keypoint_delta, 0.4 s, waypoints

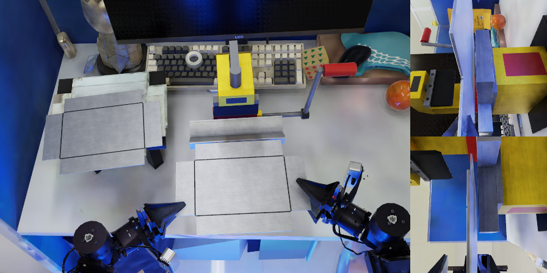R 136 853 394, -79 0 62, 0 100 0, 29. L -108 854 357, 85 0 53, 0 100 0, 2. Camera 1011, -6 85 52, 100 7 0

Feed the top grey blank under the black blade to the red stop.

R499501513501530501501471501 L500500513500496500500505500
